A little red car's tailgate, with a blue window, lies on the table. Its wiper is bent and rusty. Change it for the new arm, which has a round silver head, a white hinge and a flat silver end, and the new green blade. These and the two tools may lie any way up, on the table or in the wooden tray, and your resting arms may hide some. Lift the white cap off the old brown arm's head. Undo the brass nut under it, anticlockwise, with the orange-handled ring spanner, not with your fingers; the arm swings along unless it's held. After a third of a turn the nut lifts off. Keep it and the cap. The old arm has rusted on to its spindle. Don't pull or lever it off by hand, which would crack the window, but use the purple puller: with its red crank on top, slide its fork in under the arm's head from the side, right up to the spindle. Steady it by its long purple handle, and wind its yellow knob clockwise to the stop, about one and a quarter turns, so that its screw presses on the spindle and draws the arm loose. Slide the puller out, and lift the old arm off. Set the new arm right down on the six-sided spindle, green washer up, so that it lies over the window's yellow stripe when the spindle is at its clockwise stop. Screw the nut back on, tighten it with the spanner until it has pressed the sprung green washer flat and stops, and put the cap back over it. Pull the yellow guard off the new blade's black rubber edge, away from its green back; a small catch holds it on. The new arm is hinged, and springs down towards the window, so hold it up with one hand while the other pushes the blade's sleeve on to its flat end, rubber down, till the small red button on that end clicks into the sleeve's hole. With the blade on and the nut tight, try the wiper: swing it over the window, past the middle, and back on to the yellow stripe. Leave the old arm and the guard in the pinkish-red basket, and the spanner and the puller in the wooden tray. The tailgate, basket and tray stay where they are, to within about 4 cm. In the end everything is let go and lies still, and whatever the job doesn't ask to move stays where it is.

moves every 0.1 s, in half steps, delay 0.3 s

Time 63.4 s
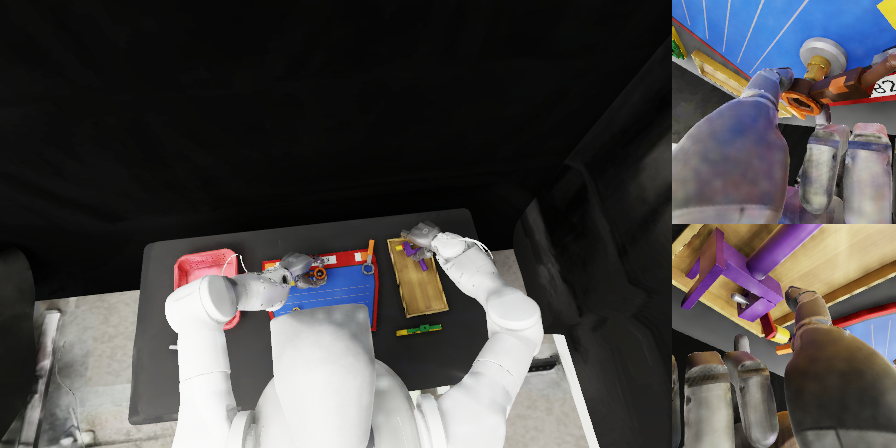C565 R559811373493599510531512406060e591718289 L479809349547588498504500600037e424702298

L391470506502458500490
L383472507502456500490e423476464
L379478506500456500490e421484460
L379482506500454498490
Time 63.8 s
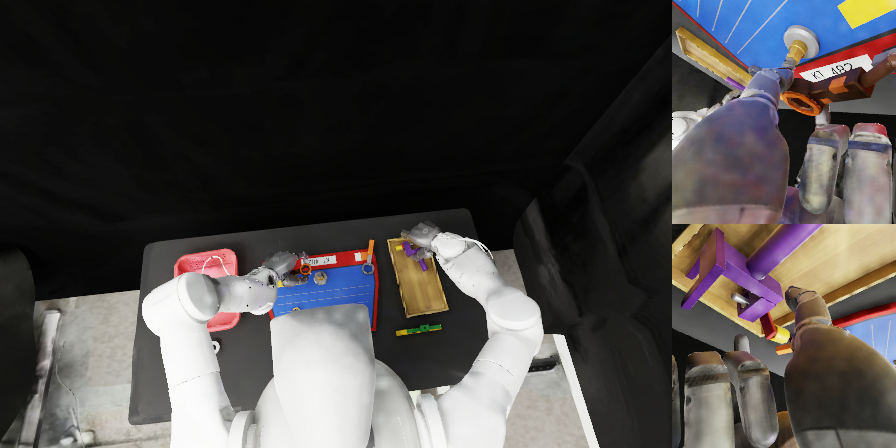C565 R559811373493599510531512406060e591718289 L465801349546588507485500599037e415694295

L377486506502454498490
L379490504502454500490
L379496504500454500490
L379498504500454498490
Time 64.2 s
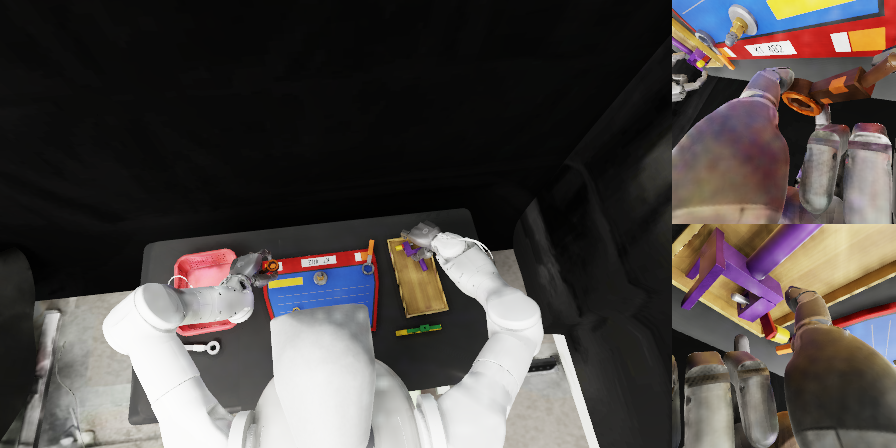C565 R559811373493599510531512406060e591718289 L439797351542588523453499588037e401690288

L377502504502454498490e456516460
L379506504502454500490e461522462
L398526500500462500490
L420540500500470498490
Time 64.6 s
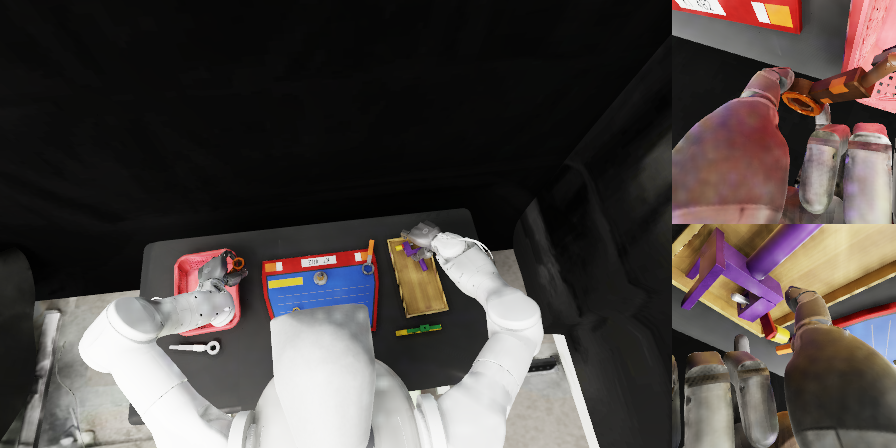C565 R559811373493599510531512406060e591718289 L413796353531587537425499566037e392690281

L456564498498482500490
L486582497
L502578496
L503566494
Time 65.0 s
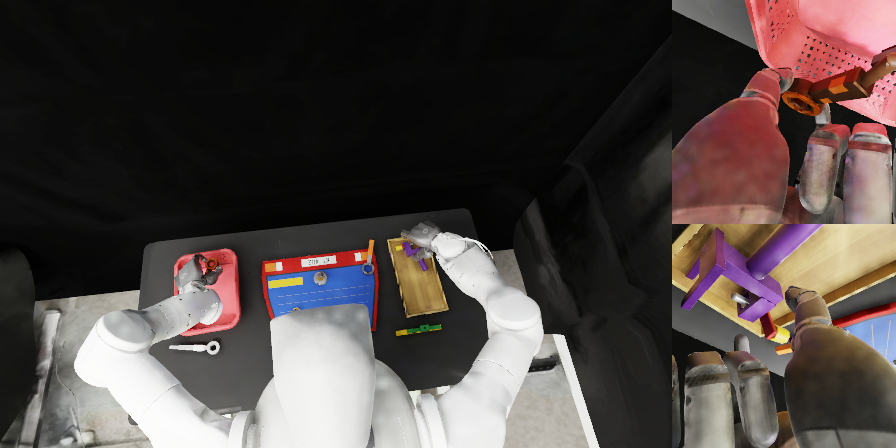C565 R559811373493599510531512406060e591718289 L392802354520587545410498544037e388698276

L505542494e507540495
L505522494e499522492
L498508498
L502504498
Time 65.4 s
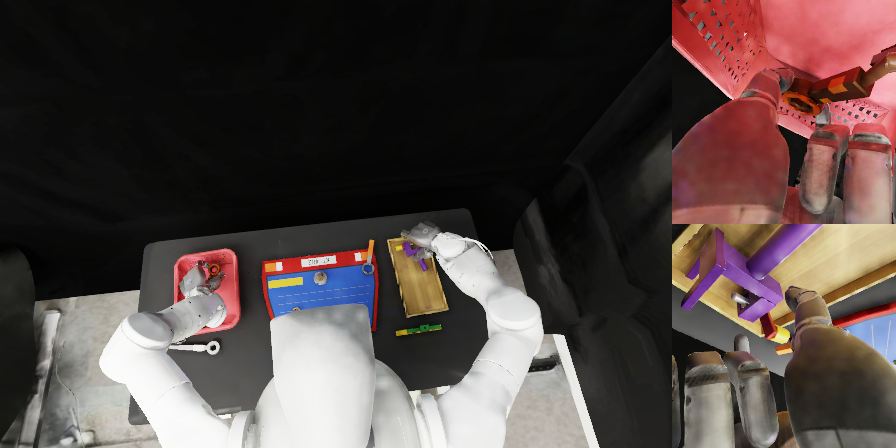C565 R559811373493599510531512406060e591718289 L391816354519587545410498543037e391710278

hold
hold
hold
hold
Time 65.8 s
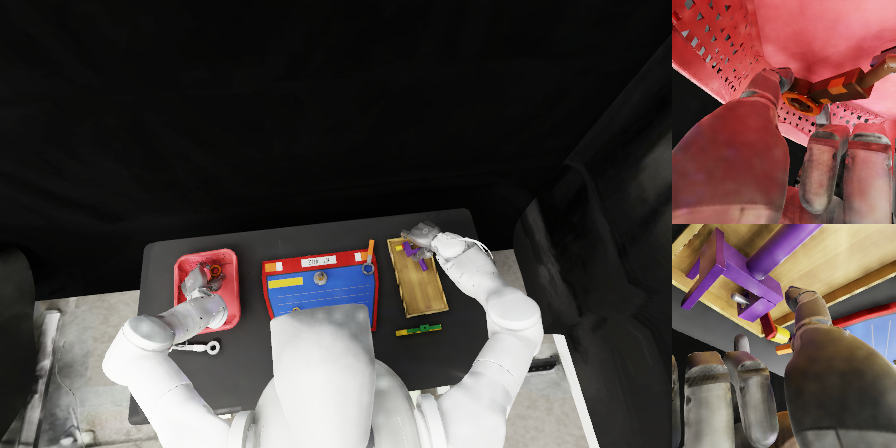C565 R559811373493599510531512406060e591718289 L391817354519587545410498543037e391712277

L500502498500500500523
L500502498500500500523
L500500500500500500518
hold
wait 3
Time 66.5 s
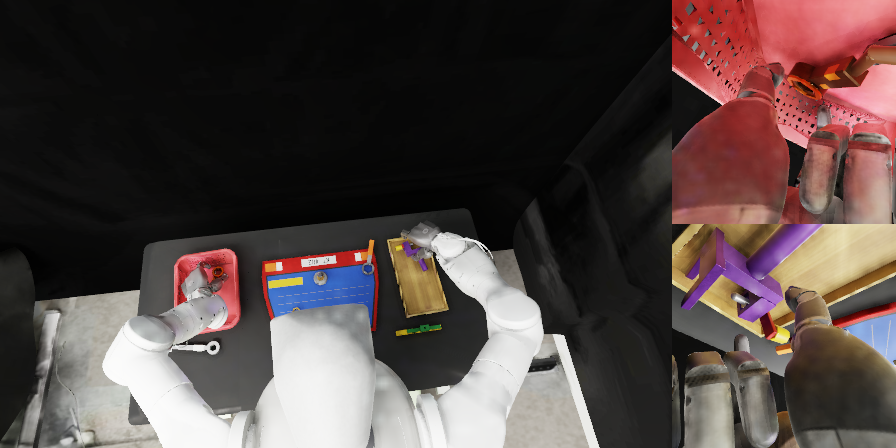C565 R559811373493599510531512406060e591718289 L391818353519587545410498543054e391713277

L498488498
L499478494
L493454489
L492434483
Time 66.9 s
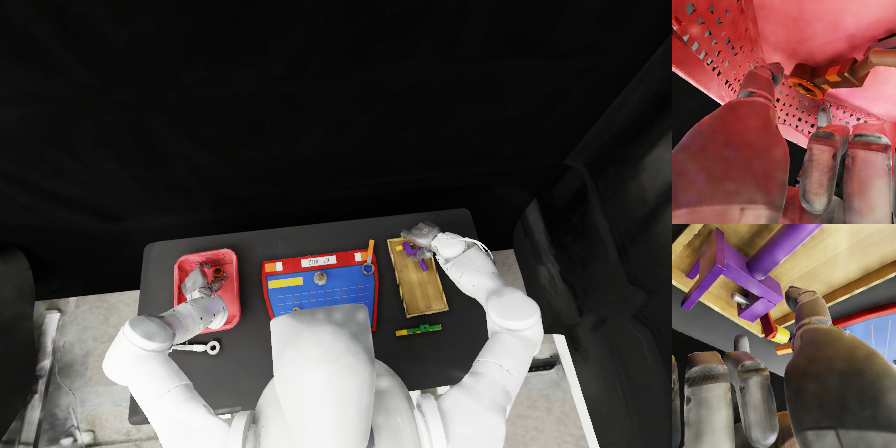C565 R559811373493599510531512406060e591718289 L391818353519587545410498543055e391713277

L481430466502500498500
L473434447504502498500e446448432
L461444424504504496500e439458406
L453452407504504496500
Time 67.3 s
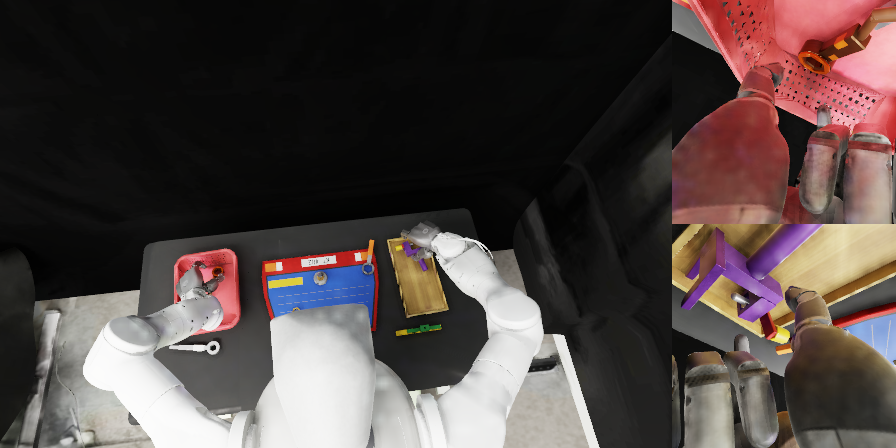C565 R559811373493599510531512406060e591718289 L391807349520587544410499543055e386702273

L456458397504504496500
L461460400507504495500
L470468397509506493500e479476383
L480474398511508491500e498450454
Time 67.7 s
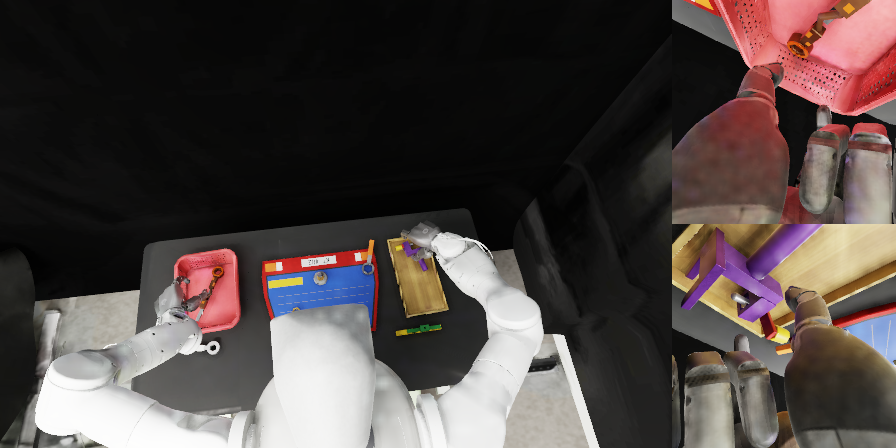C565 R559811373493599510531512406060e591718289 L383796331523586545412499547055e375693254

L493490389511510493500e503454486
L501506386511510495500
L527536408511512493500
L547558426509512493500
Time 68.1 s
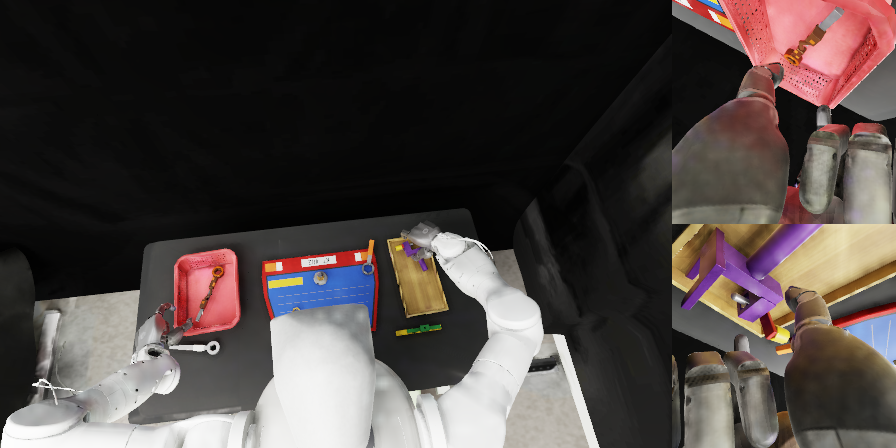C565 R559811373493599510531512406060e591718289 L378792308530582548414502552055e370688235

L559572449505512488500
L536544479503506494500
L509514493
hold
